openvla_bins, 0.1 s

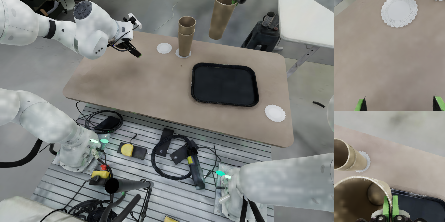R 272 -434 615, -7 4 100, 100 -6 8, 6. L -171 -322 823, 29 0 96, 68 70 -21, 87. Camera 703, -2 -45 -89

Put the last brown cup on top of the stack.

112 115 128 128 127 127 0 128 128 128 128 128 128 254
